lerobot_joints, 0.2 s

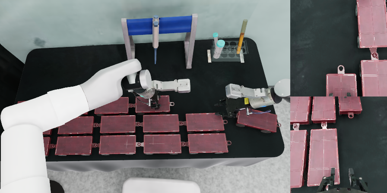R joints 56 58 -74 -70 32 -4 66, 439 -229 75, 1 68 -74, 100 -1 1, 30. L joints -84 24 103 -80 -41 44 -38, 472 21 75, 13 -27 -95, -99 -6 -12, 31. Camera 142 2 886, 39 8 -92, 5 -100 -7
{"right_j1.pos": 56.2, "right_j2.pos": 57.9, "right_j3.pos": -74.0, "right_j4.pos": -69.9, "right_j5.pos": 31.9, "right_j6.pos": -4.2, "right_j7.pos": 65.9, "right_grip.pos": 44, "left_j1.pos": -84.2, "left_j2.pos": 24.3, "left_j3.pos": 103.5, "left_j4.pos": -79.5, "left_j5.pos": -40.7, "left_j6.pos": 44.0, "left_j7.pos": -37.6, "left_grip.pos": 45}

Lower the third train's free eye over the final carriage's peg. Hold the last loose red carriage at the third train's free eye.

{"right_j1.pos": 55.4, "right_j2.pos": 61.4, "right_j3.pos": -73.8, "right_j4.pos": -68.6, "right_j5.pos": 32.3, "right_j6.pos": -7.0, "right_j7.pos": 67.1, "right_grip.pos": 45, "left_j1.pos": -83.9, "left_j2.pos": 22.6, "left_j3.pos": 103.0, "left_j4.pos": -79.5, "left_j5.pos": -40.9, "left_j6.pos": 45.6, "left_j7.pos": -36.0, "left_grip.pos": 46}
